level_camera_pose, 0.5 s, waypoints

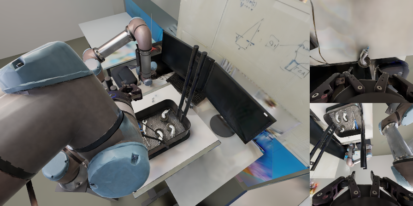R -121 351 306, -26 46 85, -96 0 -29, 55. L -58 1237 1232, -16 90 40, -93 0 -36, 80. Camera 941, 0 81 58, 100 0 0
R470588327474546585404500471055 L485809558484590540407500464080

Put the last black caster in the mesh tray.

L484824559482590539409500459080
